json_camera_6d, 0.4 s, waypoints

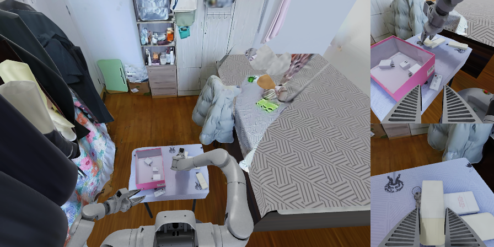R -17 289 1417, 10 14 98, 98 15 -12, 52. L -278 443 1108, 53 4 85, 71 52 -47, 45. Camera 1281, 1 -68 -73
{"right": {"position": [-0.017, 0.289, 1.417], "rotation": [0.162, -0.979, 0.122, 0.981, 0.147, -0.123], "gripper": 0.052}, "left": {"position": [-0.278, 0.443, 1.108], "rotation": [0.465, -0.850, -0.247, 0.709, 0.525, -0.470], "gripper": 0.045}}

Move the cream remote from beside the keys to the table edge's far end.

{"right": {"position": [0.054, 0.239, 1.430], "rotation": [-0.120, -0.985, 0.127, 0.988, -0.106, 0.116], "gripper": 0.041}, "left": {"position": [-0.277, 0.443, 1.108], "rotation": [0.466, -0.850, -0.248, 0.709, 0.526, -0.470], "gripper": 0.046}}
